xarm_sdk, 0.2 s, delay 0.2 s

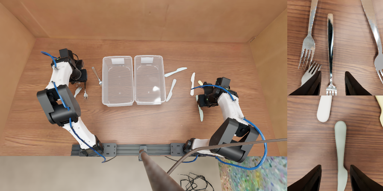R 270 -346 70, 16 1 -99, 6 -100 -1, 40. L 400 374 69, 14 0 -99, 14 -99 2, 32. Camera 26 37 899, 32 -4 -95, 0 -100 4
right.set_servo_cartesian([269.9, -346.2, 70.3, -179.7, -9.3, 3.3])
right.set_gripper_position(361)
left.set_servo_cartesian([400.4, 373.6, 69.2, 179.0, -7.7, 7.9])
left.set_gripper_position(285)

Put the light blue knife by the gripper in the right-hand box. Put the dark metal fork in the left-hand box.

right.set_servo_cartesian([273.2, -350.3, 64.5, -179.6, -7.7, 3.8])
right.set_gripper_position(359)
left.set_servo_cartesian([408.1, 380.1, 64.2, 179.5, -7.3, 7.9])
left.set_gripper_position(287)
